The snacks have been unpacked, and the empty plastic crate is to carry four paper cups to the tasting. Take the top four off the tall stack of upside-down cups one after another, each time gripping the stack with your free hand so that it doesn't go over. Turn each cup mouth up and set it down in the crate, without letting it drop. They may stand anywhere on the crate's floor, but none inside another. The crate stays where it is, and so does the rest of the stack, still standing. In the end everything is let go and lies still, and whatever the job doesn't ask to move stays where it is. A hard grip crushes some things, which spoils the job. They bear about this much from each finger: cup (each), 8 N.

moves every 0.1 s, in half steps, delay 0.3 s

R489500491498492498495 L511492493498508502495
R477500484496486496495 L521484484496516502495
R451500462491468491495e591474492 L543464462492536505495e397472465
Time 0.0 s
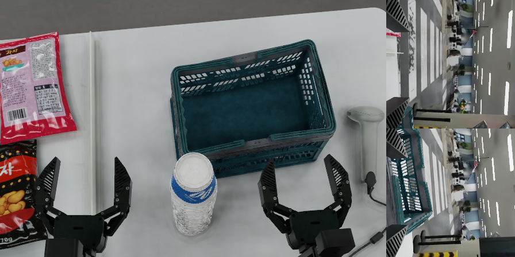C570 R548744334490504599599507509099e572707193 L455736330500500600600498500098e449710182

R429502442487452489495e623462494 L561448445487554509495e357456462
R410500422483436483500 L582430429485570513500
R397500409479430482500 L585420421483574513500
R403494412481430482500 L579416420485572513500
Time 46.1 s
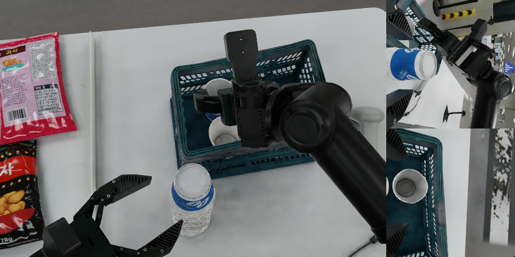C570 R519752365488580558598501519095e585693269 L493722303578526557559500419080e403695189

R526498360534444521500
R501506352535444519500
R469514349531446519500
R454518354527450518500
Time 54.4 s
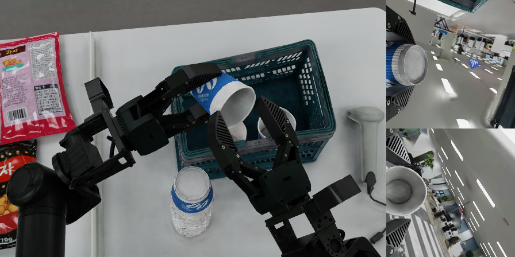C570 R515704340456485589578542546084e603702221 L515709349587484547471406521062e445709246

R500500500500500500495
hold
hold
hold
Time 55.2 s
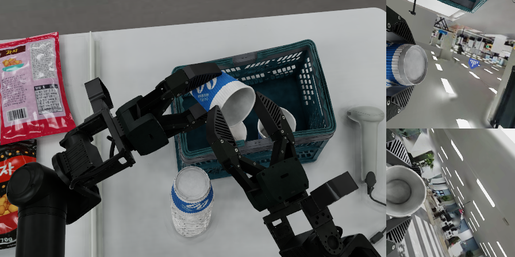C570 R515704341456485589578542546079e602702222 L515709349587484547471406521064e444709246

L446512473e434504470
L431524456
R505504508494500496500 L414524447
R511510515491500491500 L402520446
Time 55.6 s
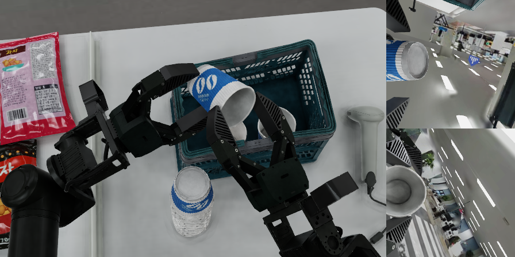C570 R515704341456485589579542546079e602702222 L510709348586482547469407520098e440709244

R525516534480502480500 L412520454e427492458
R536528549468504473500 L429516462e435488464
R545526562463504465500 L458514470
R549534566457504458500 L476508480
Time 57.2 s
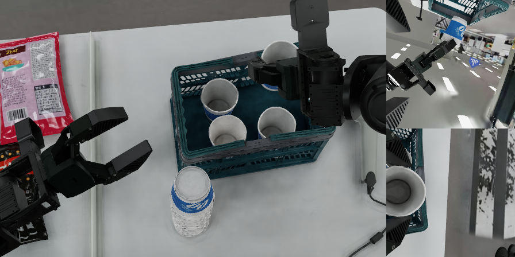C570 R540733372489578562599500517079e600682272 L485715333587483547471407520098e418707233

R496500500
R496500500
hold
hold
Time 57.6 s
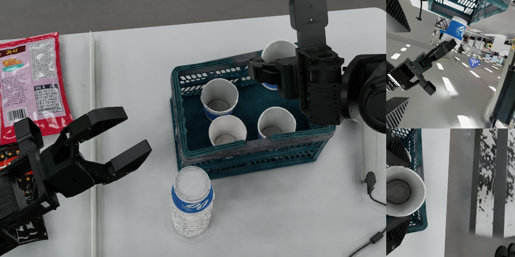C570 R540733372489577562599500517079e600682272 L484715333587483547471406520098e417706233

hold
hold
hold
R502514504496500500500
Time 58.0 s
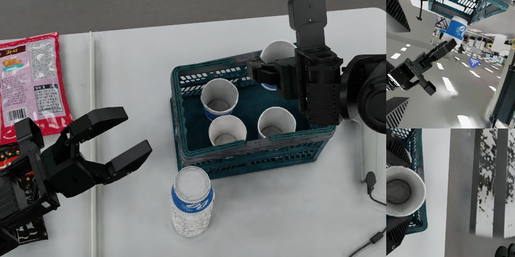C570 R540733372489578562599500517079e599682272 L484715333587483547471406520098e417706233

R501528508494500499500
R503558514488498497500
R502580518484498497500
R503594514484500497500
R501596508488502499500
R500598502492502499500
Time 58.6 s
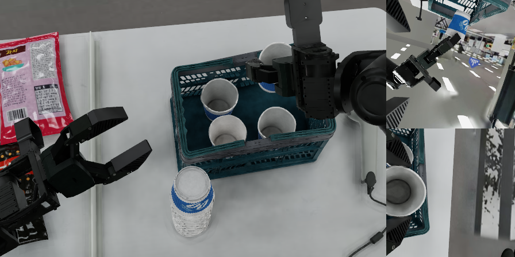C570 R540741374490581558598500518079e596682275 L484715333587483547471406520098e417706233

R502598500
R500588500
R500580502
R498562502
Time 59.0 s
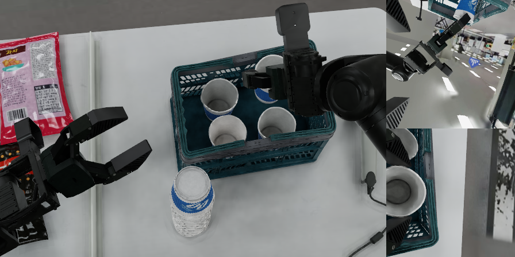C570 R540759377491584553599500517079e589684278 L484715333587483547471406520098e417706233

R500550500
R502532500
R502522498
R500510500
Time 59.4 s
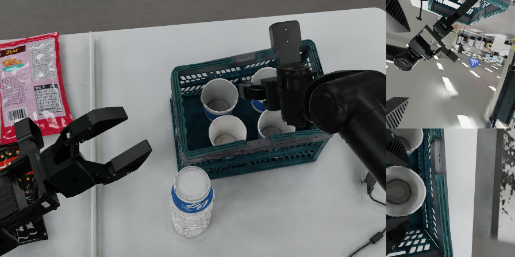C570 R540773378491585552599500517079e584686278 L484715333587483547471406520098e417706233

R500506498
R500506496
R500506496
R502506496
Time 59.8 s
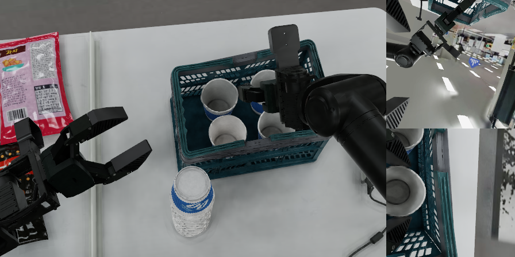C570 R540776378491585552599500517079e583687278 L484715333587483547471406520098e417706233

R502504498
hold
hold
hold
R500500500500500500517
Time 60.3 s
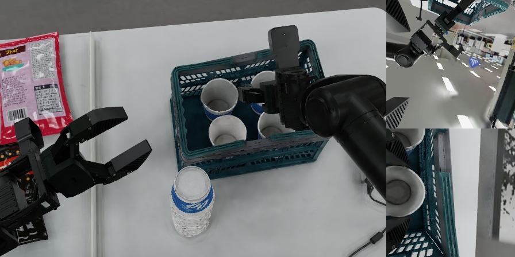C570 R540777378491585552599500517078e583687278 L484715333587483547471406520098e417706233

R500500500500500500517
R500482500500500500514
R500466498500498500507
R501422492
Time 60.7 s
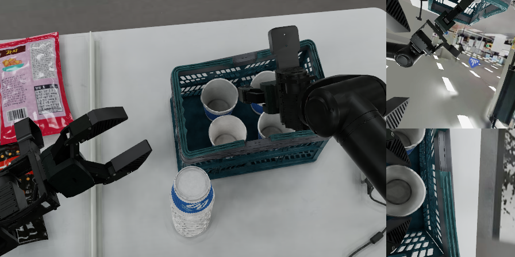C570 R540777378491585552599500517084e583687278 L484715333587483547471406520098e417706233

R503388484
R504364478
R505360468
R507376468
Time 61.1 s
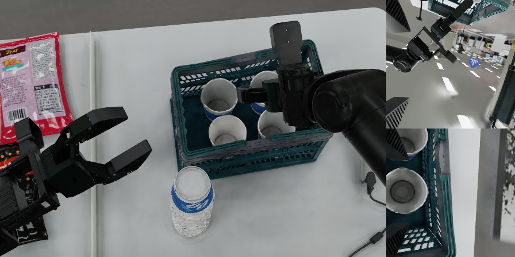C570 R540768375491586550598500518095e587686277 L484715333587483547471406520098e417706233

R506396474
R506432482e513500491
R503456490e505504492
R497480494
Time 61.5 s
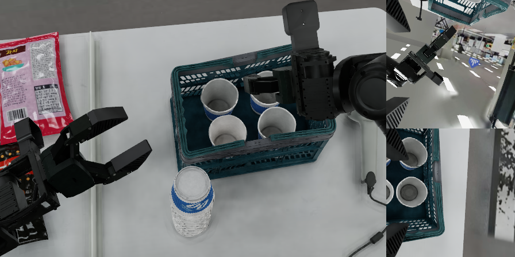C570 R541743368491586551598500518095e596683275 L484715333587483547471406520098e417706233

R496490498
R498496500
R498496500
R498496502
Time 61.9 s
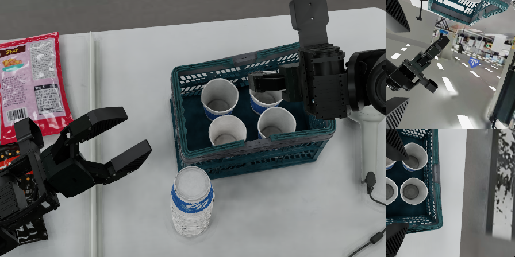C570 R542736366491585551598500518095e597683274 L484715333587483547471406520098e417706233

R498496502
hold
hold
hold
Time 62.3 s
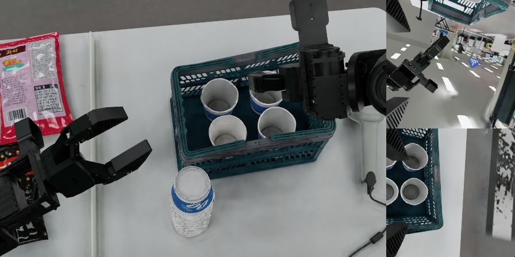C570 R542736366491585551598500518095e597683274 L484715333587483547471406520098e417706233

hold
hold
hold
hold
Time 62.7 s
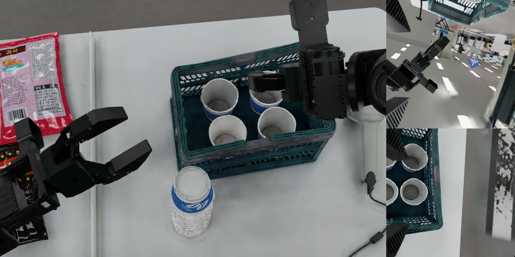C570 R542736366491585552598500518095e597683274 L484715333587483547471406520098e417706233

hold
hold
hold
hold
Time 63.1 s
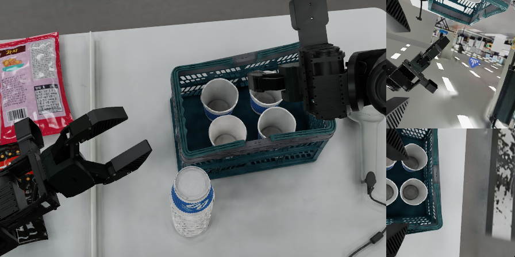C570 R542736366491585552598500518095e597683274 L484715333587483547471406520098e417706233

done
